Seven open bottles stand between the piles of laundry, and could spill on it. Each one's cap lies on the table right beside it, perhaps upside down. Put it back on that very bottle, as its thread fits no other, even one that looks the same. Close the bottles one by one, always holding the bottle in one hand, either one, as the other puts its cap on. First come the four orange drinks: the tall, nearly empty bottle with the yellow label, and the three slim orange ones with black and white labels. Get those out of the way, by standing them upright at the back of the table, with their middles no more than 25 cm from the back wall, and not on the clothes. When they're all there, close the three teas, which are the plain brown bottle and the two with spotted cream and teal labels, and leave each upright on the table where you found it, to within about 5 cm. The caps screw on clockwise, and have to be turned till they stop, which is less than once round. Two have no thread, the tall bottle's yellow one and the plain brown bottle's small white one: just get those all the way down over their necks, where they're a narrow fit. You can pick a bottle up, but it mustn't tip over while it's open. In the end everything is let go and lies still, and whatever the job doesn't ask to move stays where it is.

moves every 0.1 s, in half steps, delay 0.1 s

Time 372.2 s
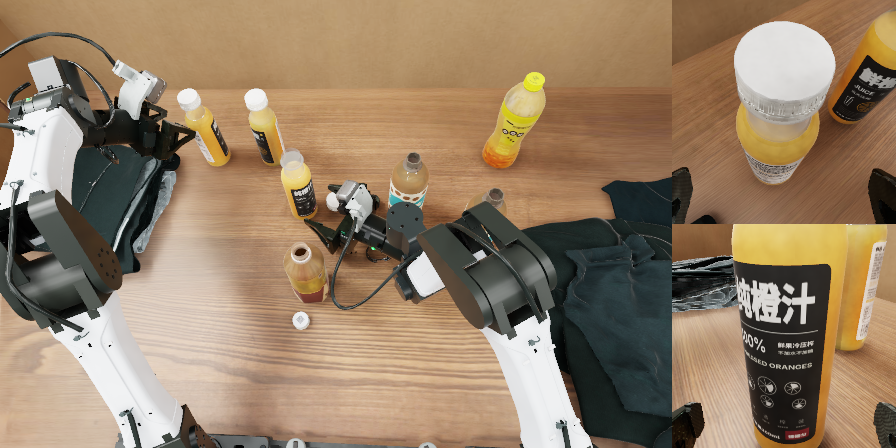C563 R478671343415506552552501585085 L415647375554562556575494434085

L494464496508504506500
L492464498510502505500
L492462502510502505500
L490464503510502505500
L490464503510500505500
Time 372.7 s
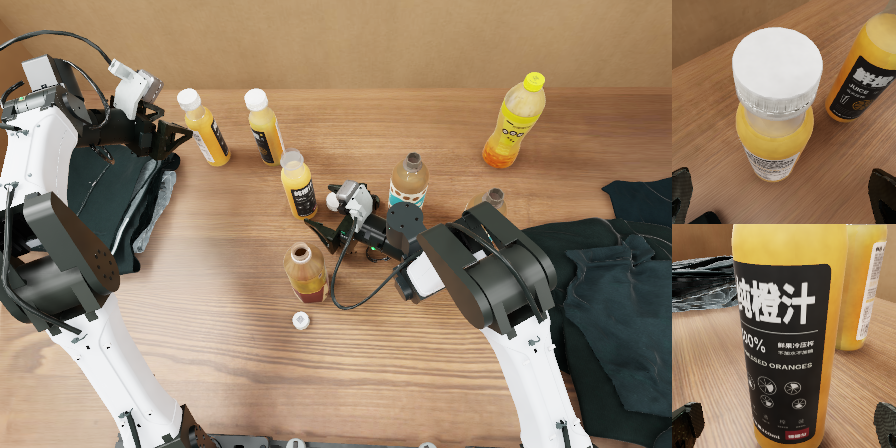C563 R478671343415506552552501585085 L416647375555563555574494433085

L492466502508500504500
L492472502506500504500
L496484502
hold
L500504498
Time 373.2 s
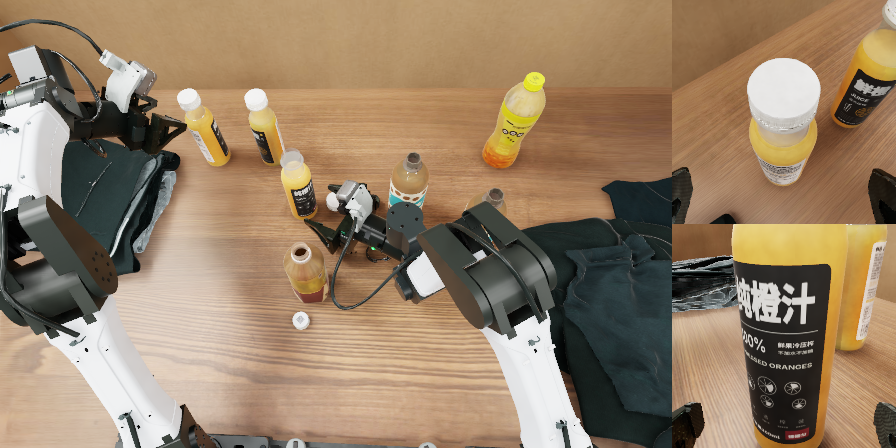C563 R478671343415506552552501585085 L415642375554561558574499433085

L500506498
L500506498
L500506500
L500504498
L500506500
L500504500
L500504500
L500504500
R487496511 L500504500
R471490520 L500504500
R453488529 L500504500
R444490533 L500504500
R443496527 L498504500
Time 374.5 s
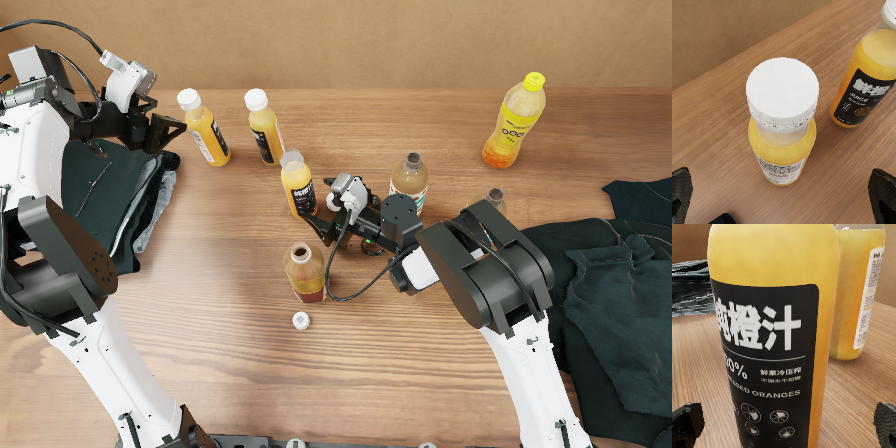C563 R474669348415506552552500586085 L415642375554562558574499432085

R451502523
R471502516500502500494
R484500509500504500494 L498504500
R490500505498502500491
R490500503498502500494
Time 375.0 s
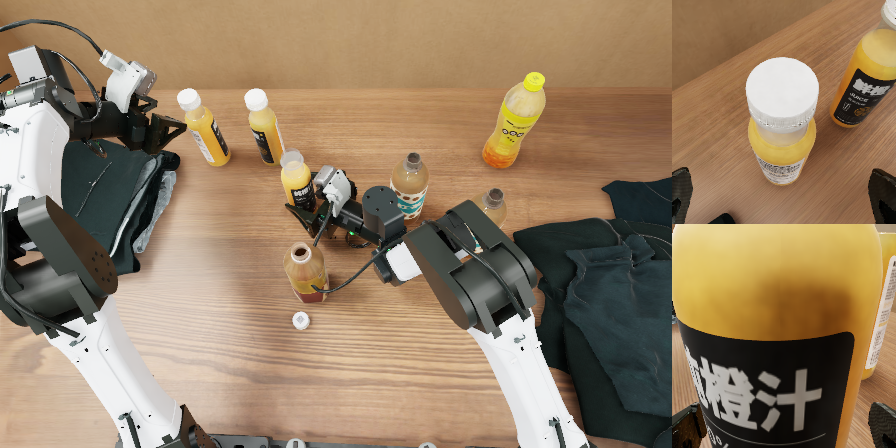C563 R469670351415505552552500585077 L415642375554562558574499432085

R490500503498500500491
R490500501498500500493
R492500500500500500491
R494502500500500500494
R498502500500500500468
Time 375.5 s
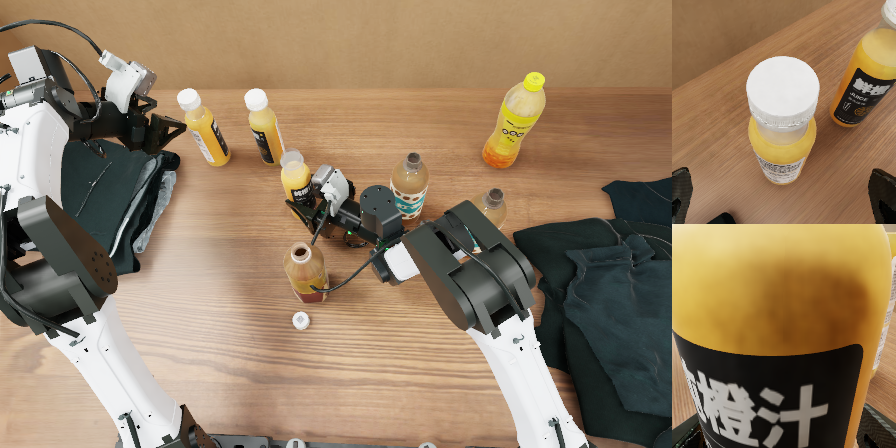C563 R468670351415505552552500585064 L415642375554562558574499433085

R500500500500500500470
R502500502500500500481
R500500500500500500481
R500470502500500500481
R500438500
R492400500500504500490
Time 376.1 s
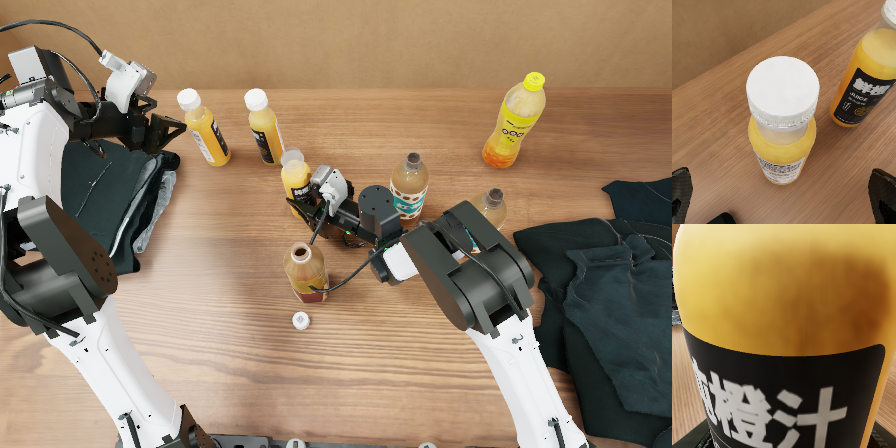C563 R467670351415508552552502585053 L415642375554562558574499433085

R486364501506506504490
R474328497512510507490
R466294498519512511490
R462276496523518513490
R462266498527522515490
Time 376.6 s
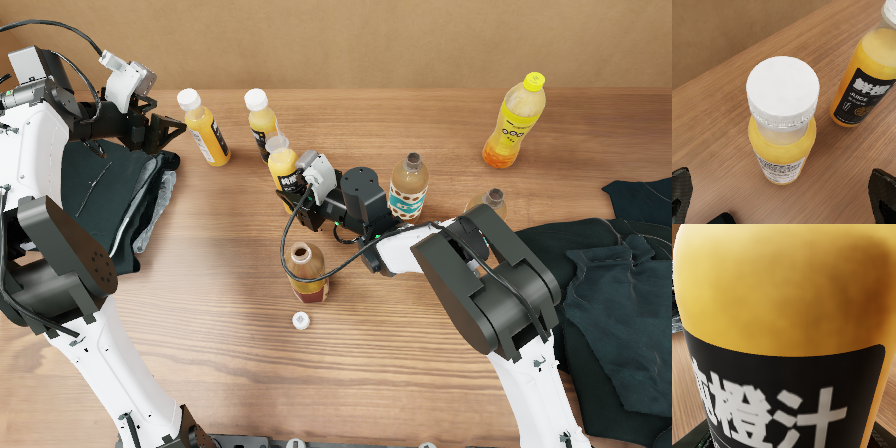C563 R463659349419519556557506582053 L415642375554562558574499433085

R460266496527532517490
R459266490527540517490
R459294480527554517490
R461320474529564516490
R470372470525572517490
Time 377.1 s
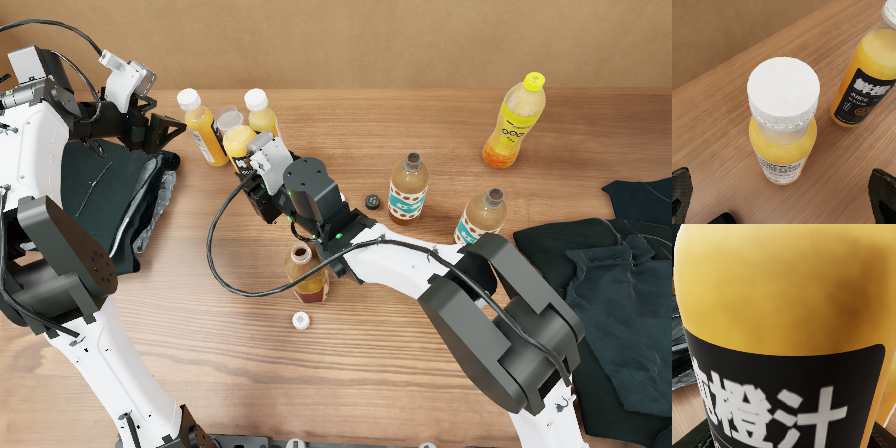C563 R449639344433518572574499568053 L415642375554562558574499433085

R482412469521578515490
R493462480519578515490
R497514486515578513490
R504560498509568510490
R506574506507558510490
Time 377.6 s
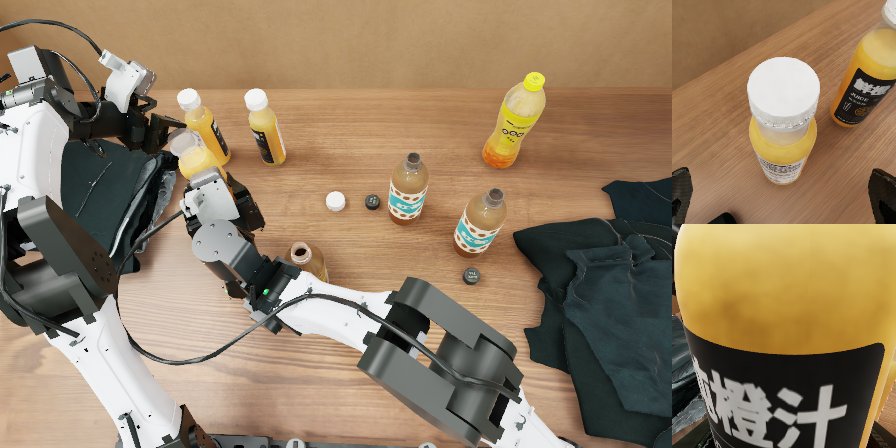C563 R439644335466511593593493535053 L415642375554562558574499433085

R509556516509542514490
R507538522511532517490
R505512520511522517490
R501500516511514517490
R499490512509510518490 L508498492488490497500
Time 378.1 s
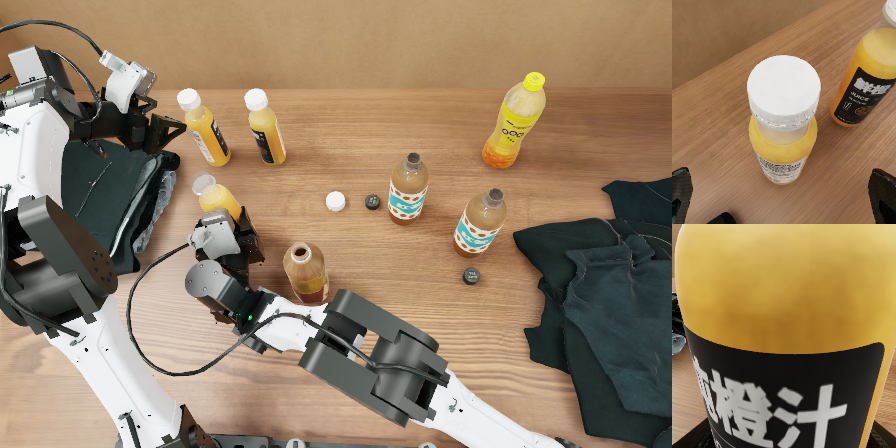C563 R440666336483510598598491518053 L415642375554562558574499433085

R497488510509506516490 L513498481476480493500
R496486508509504516490 L530492466458460492500
R496486506507504514490 L543484452443444491500
R496496506505502510490 L585472439436438499500
R498506504504502508490 L607462438436436509500
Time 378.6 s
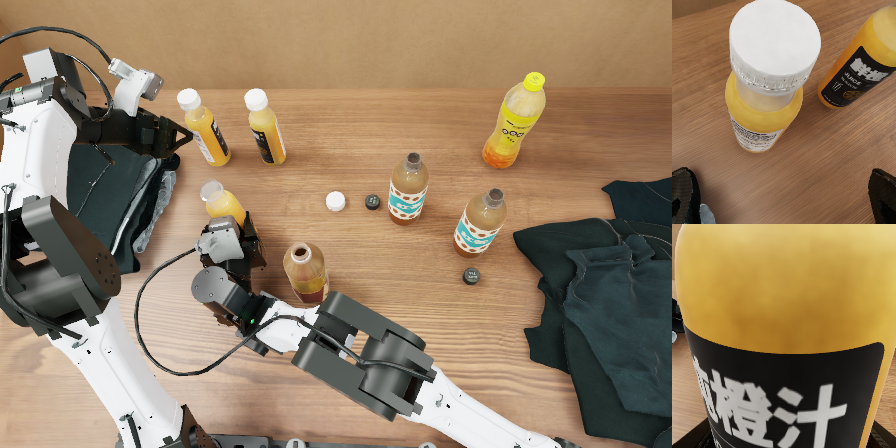C563 R439670337485507599599495515053 L420646368545576546586478454085

R498506502504500506490 L627474443451460529494
R498504502 L632494453466482542494
R498504500 L624510457481510551493
R498504500 L616516458489530555495
R498504500 L608534460489536549493
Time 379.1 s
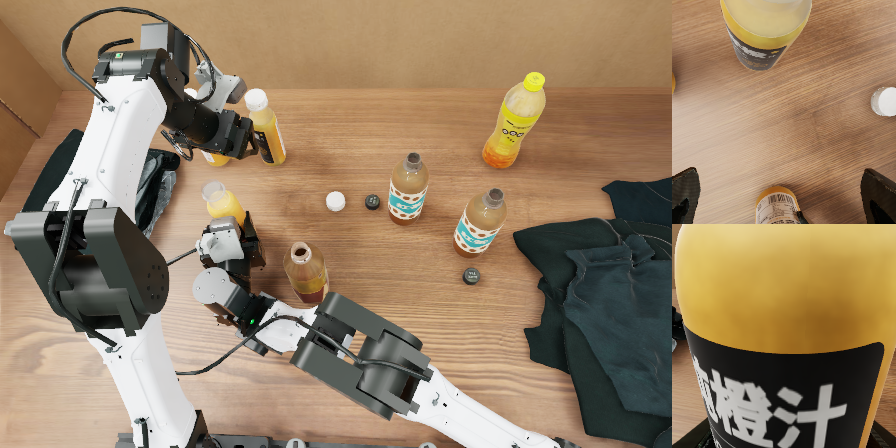C563 R439670338486505599599497514053 L452648358524594523590487459076

R498504500 L606556464484534545495
R498504500 L603586478478526537500
R498504500 L603610486474520531500
R500504500 L596612493477512523500
L592600495483508519500
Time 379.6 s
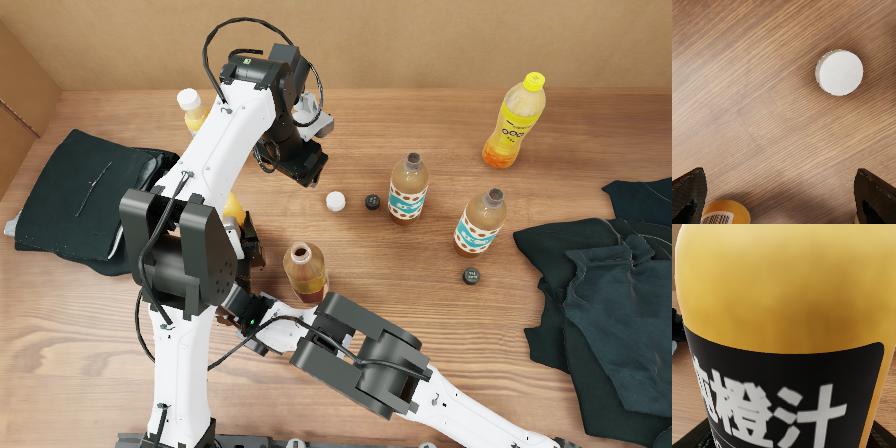C563 R439670338486505599599498514053 L476666352506600503580497440071

L570568498491502515500
R500504500 L554546501499500510500
L528520502502498506500
R500504500 L512504501502496504500
L504496502502496504500
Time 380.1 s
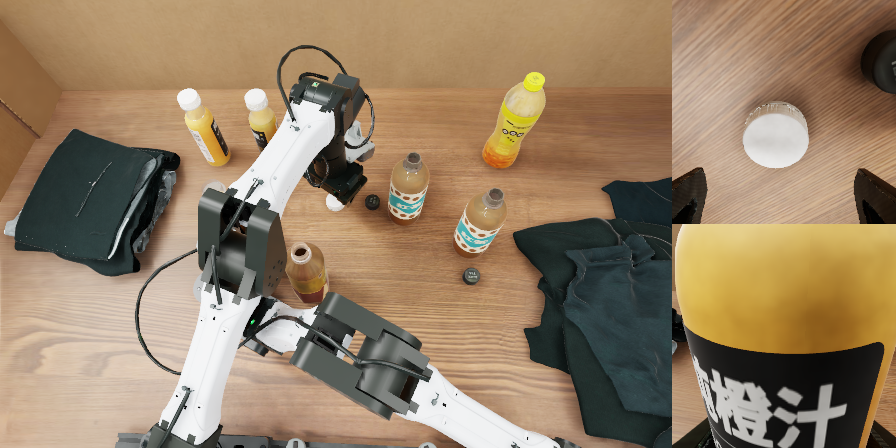C563 R439670338486505599599498514053 L487677351502600497577497437071

L502498500502496504500
hold
L500504498
L498504496
L498504496
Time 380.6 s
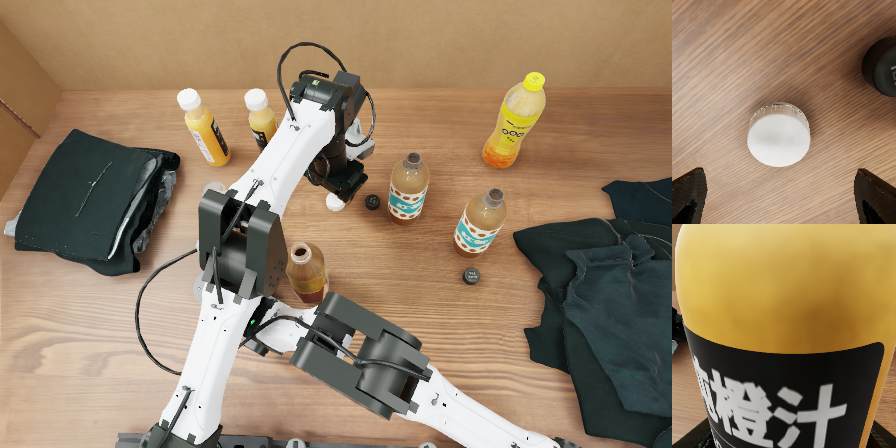C563 R439670338486504599599498514053 L487676352501600498579498438071

L498504496
L500504496
L500502496
hold
hold
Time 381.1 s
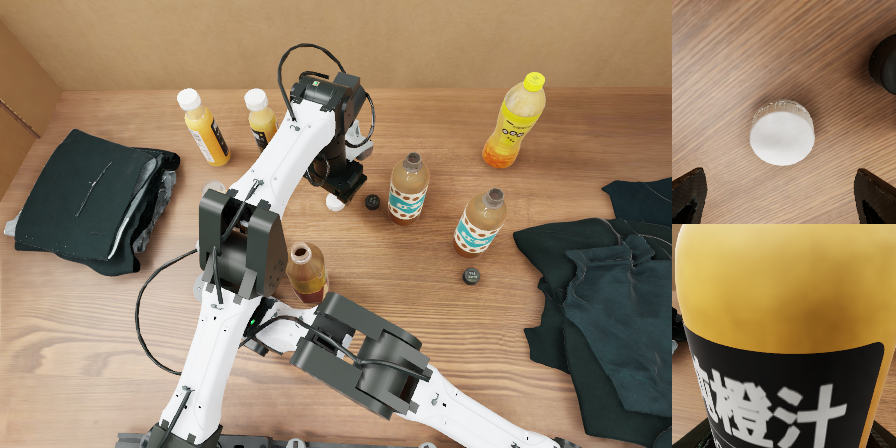C563 R439670338486504599599498514053 L486677351500600497579499439071

L504496502
L504494502
L504496502
L502496502
L500496500
L500494500
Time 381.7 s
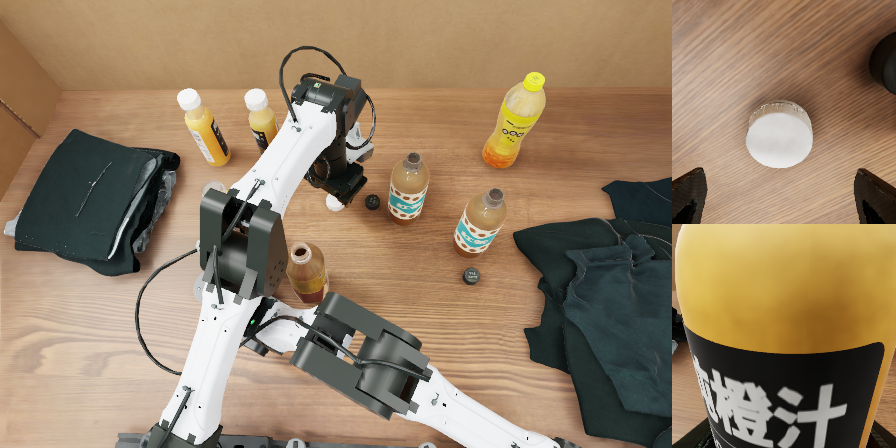C563 R439670338486504599599498514053 L487678351500600497579499439071

L500492502
L500492502
L500492502
L502504506
L505518510
L504532508
L502546504
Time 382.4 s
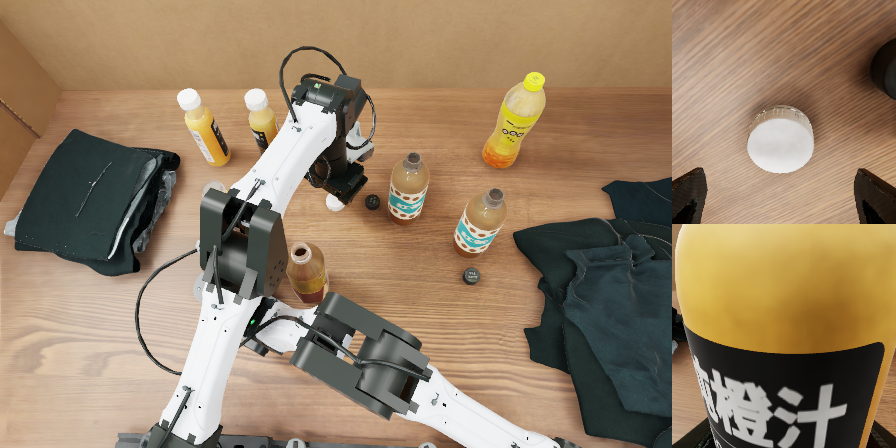C563 R439670338486504599599498514053 L487678352500600499579499439071

L498552496
L496548492494500504500
L498536494
L498530492494500502500
L498526494
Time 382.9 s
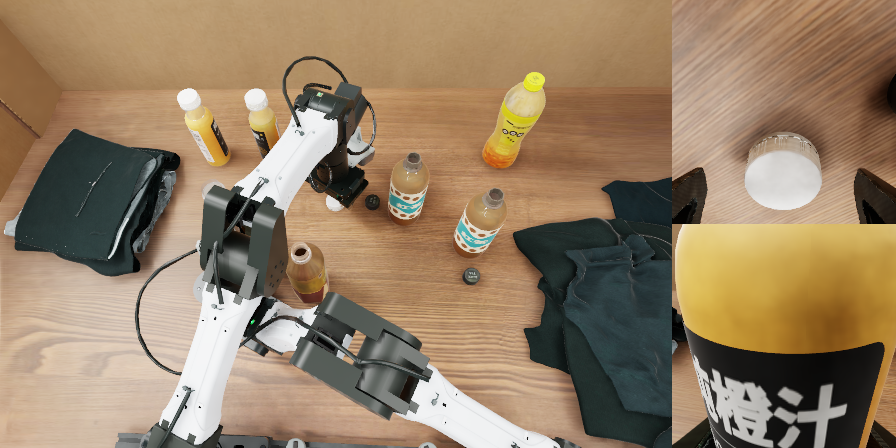C563 R439670338486504599599498514053 L487683353501600500579500439071

L498526494
L498524492496500502492
L498524494496500502492
L498518492494500502487
L500512496496500502490
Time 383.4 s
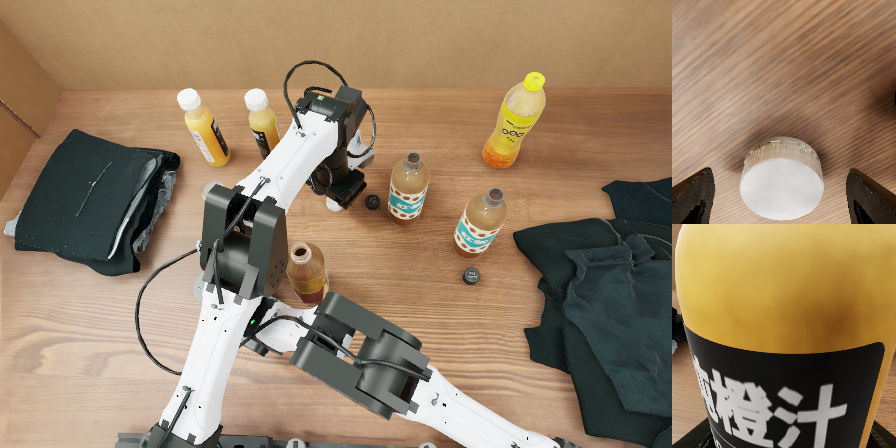C563 R439670338486504599599498514053 L487685353500600499579499439059

L500510500498500500487
L500504502500500500491
L502496504502500500489
L500496502502500500493
L502496504502500500490
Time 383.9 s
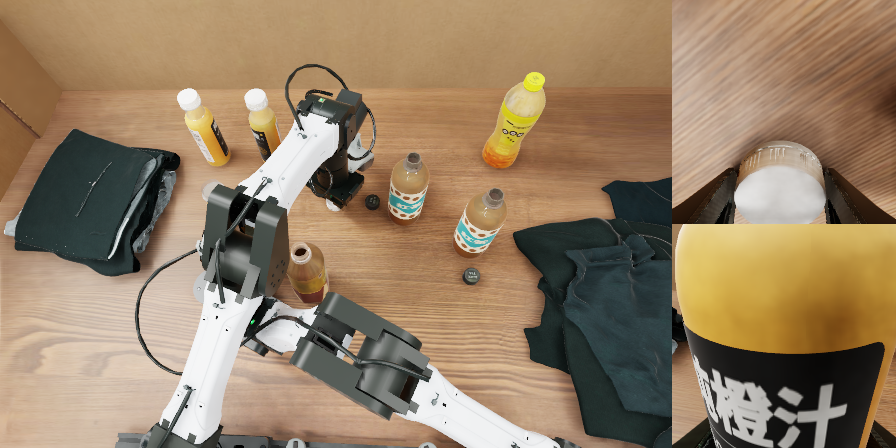C563 R439670338486504599599498514053 L487686352499600498579499439041

L500496502500500500492
L502496502502500500492
L500500502500500500492
L498482496498500500493
L500460498
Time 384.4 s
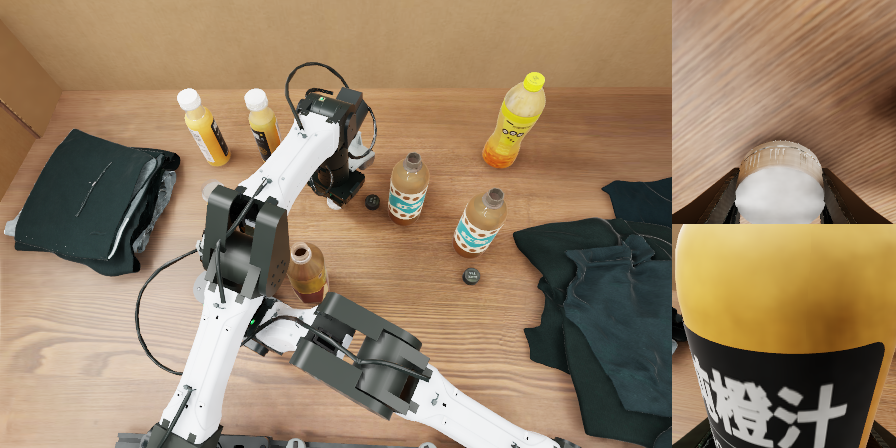C563 R439670338486504599599498514053 L487685352499600498579499439038

L494442498502484500490
L488436499506470500490
L475430489506442502490
L465410484510422501490
L457388480512404501490
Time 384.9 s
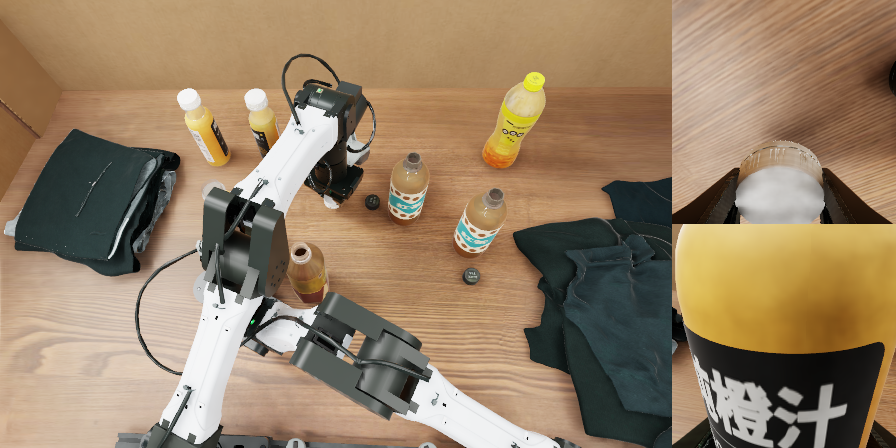C563 R439670338486504599599498514053 L485679349497600495590500456038

L451380481516394499490
L443386481514386499490
L437396477510382499490
L437406477508380498490
L439410475510380495490
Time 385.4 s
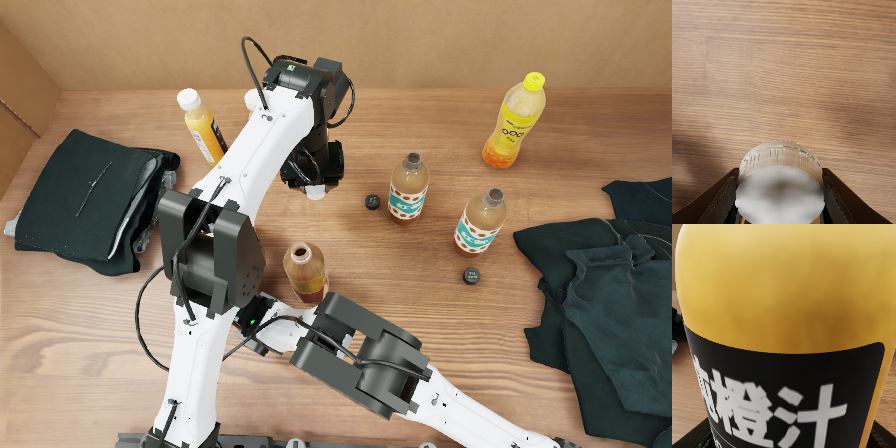C563 R439670338486504599599498514053 L477660345498600499598502520038

L439408475510380495490
L440406473510380493490
L440406473512380491490
L440408471512380491490
L436412469509382489490
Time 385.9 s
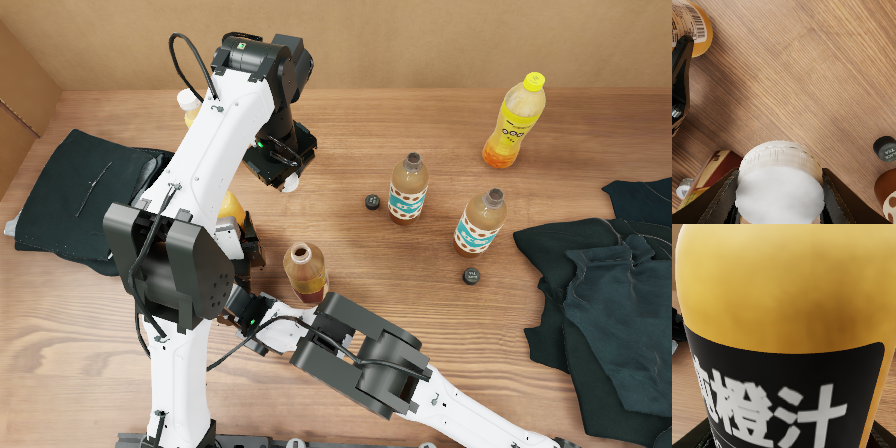C563 R439670338486504599599498514053 L466646341499600503560499580038

L432416470509382487490
L420426470509388487490
L412434469507394490490
L408452469504406492490
L410470471500418494490
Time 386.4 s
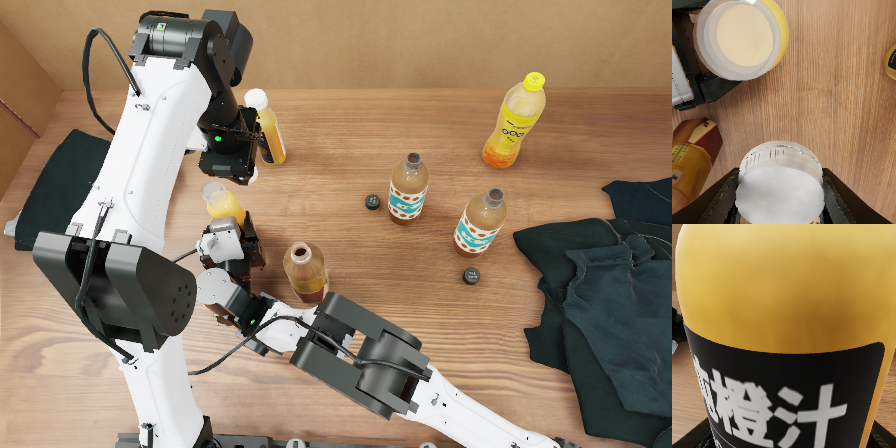C563 R439670338486504599599498514053 L450634337499600507496493600038

L424488474498436494490
L437496475496450496490
L463492480498468496490
L483484483502482496490
L493484484502490498490
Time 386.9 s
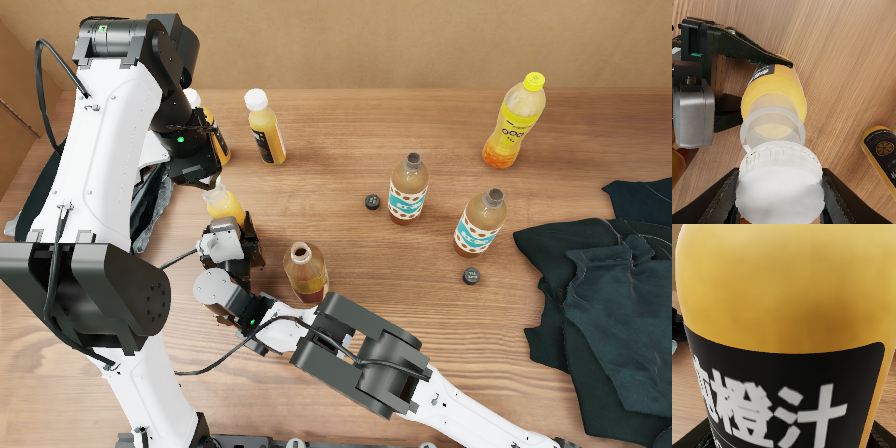C563 R439670338486504599599498514053 L440635335498600504467496594038

L495484484502494498490
L495484484
L495484484
L495484486
L496488492
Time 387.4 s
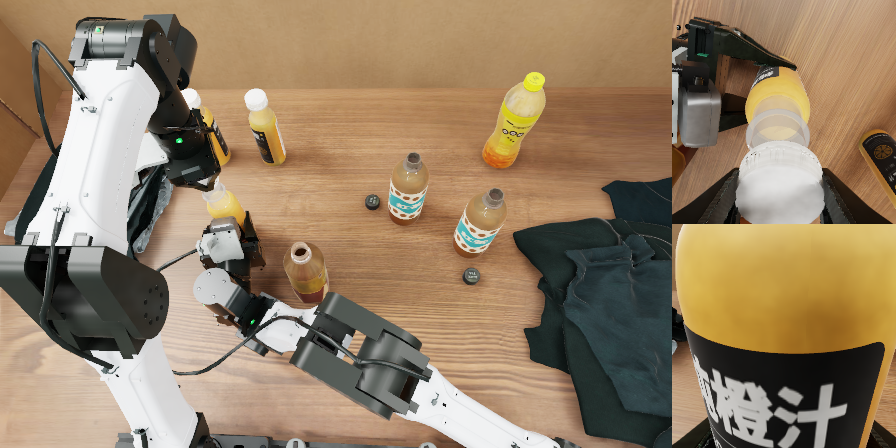C563 R439670338486504599599498514053 L439634334499600505465495593038

L498494496
hold
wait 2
L500516504496500500490
L502530506492500500490
L502538506490500501490
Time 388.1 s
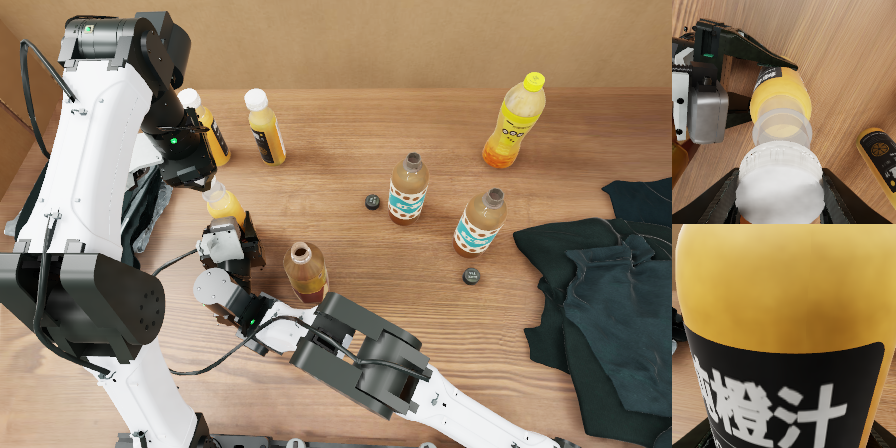C563 R439670338486504599599498514053 L439633333499600505464495593038

L502542506488500501490
L502544506490500501490
L502548508490500501490
L502548508492500500490
L500548508
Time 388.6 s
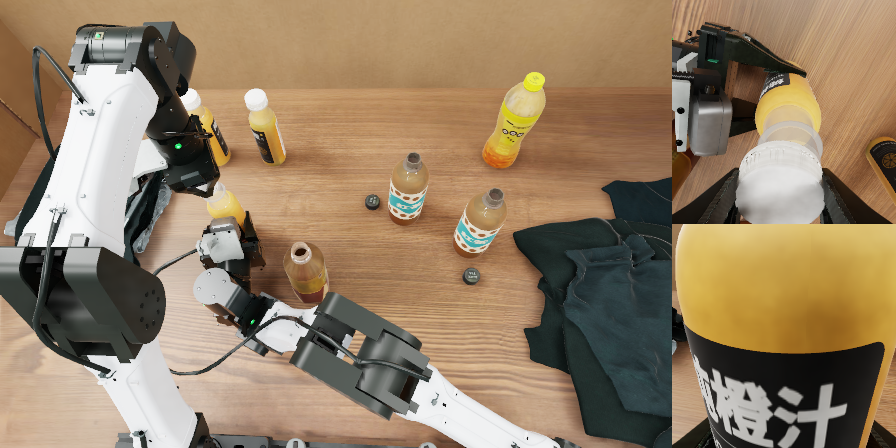C563 R439670338486504599599498514053 L439637333499600501464498593038

L502544508
L500540502494502500490
R500500500500500500507 L498530498494502502490
R500502500 L498520498
L498520498494500502490
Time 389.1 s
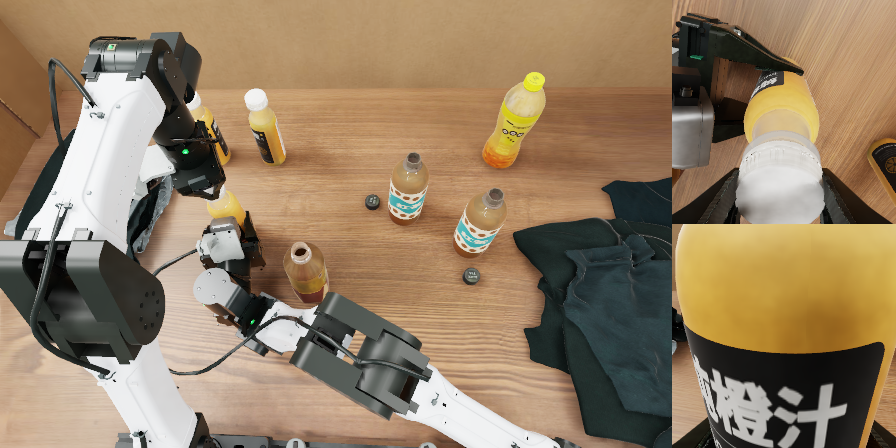C563 R439670338486504599599498514053 L439641334501600502464498593038

L498520498494502502490
L498520498494502502490
L498520498494518502490
L498518498494532502490
L498518498494562502490
L498518498494584502490
L498516498494606504490
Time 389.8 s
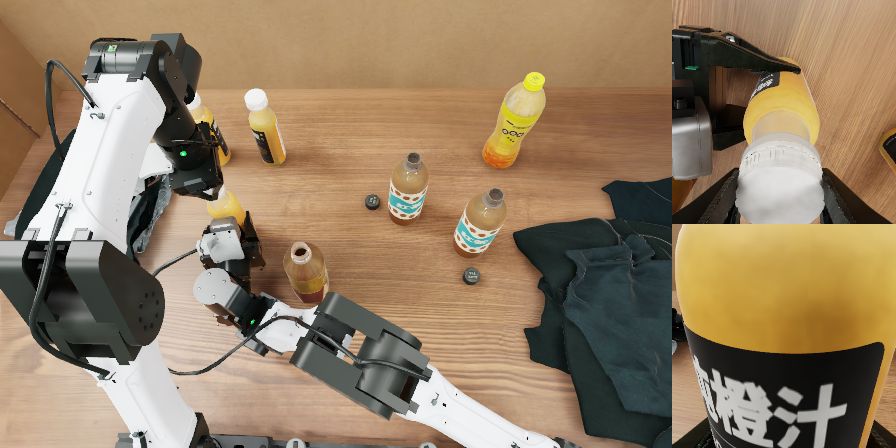C563 R439670338486504599599498514053 L439642334501600502485498599038

L498514498496618504490
L498512498496626504490
L498510498496628504490
L498508498496630504490
L496508498496632504490
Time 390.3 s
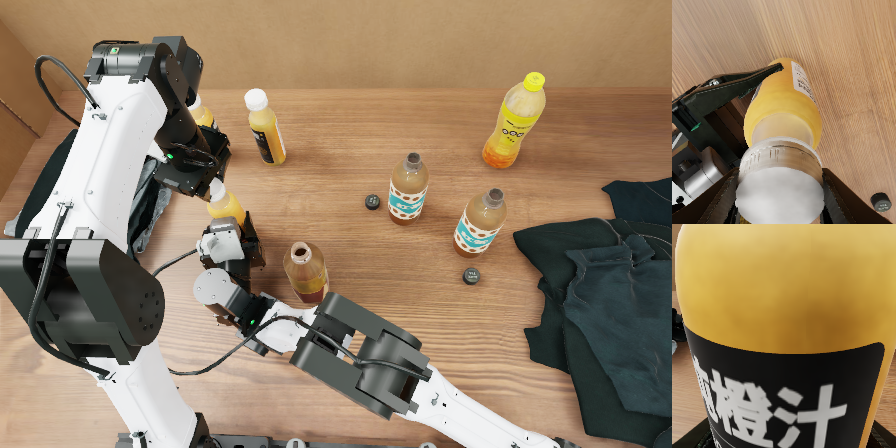C563 R439670338486504599599498514053 L440642334501600502554498584038

L496508498496628504490
L496508498496626504490
L494508498498616504490
L494508500498608504490
L494508500498576504490
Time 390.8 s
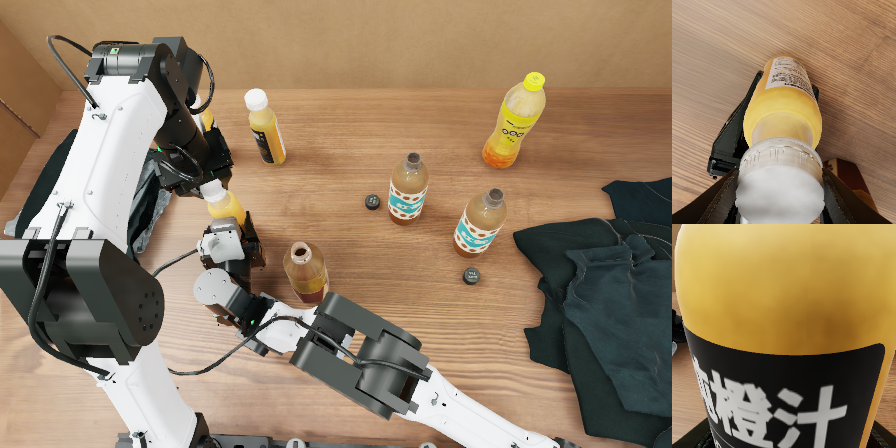C563 R439670338486504599599499514053 L440642334502600501593498536038

L494508500496548504490
L494508500496528504490
L494508500498520504490
L494508502498514504490
L494508500496512504490
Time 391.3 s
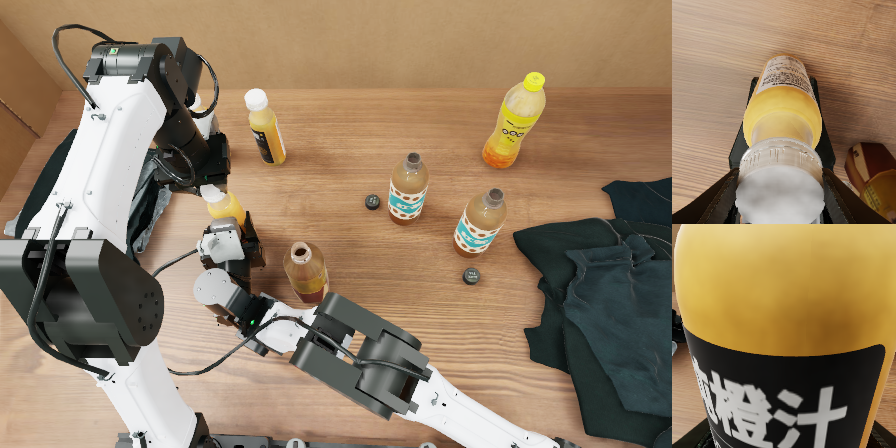C563 R439670338486504599599498514053 L440642334502600501599498514038

L494508500496510504490
L494508502498510504490
L494506502498510504490
L496506502498508504490
L496506502498506504490
